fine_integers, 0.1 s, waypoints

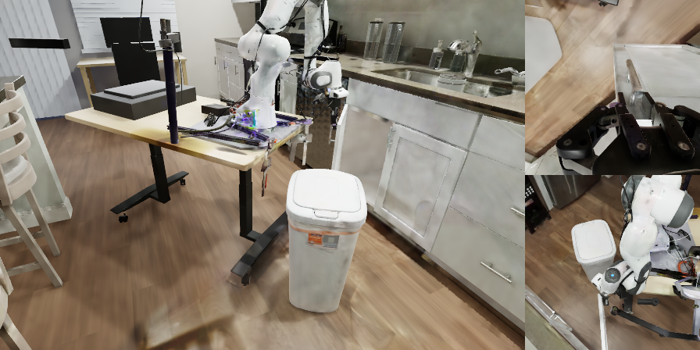R 238 379 -234, 15 4 -99, -22 98 0, 30. Camera 689 -1147 314, -45 75 -49, 86 52 0
23780,37865,-23413,-3275,29730,285,2981

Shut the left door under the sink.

30581,39963,-24426,-5813,28615,578,2925
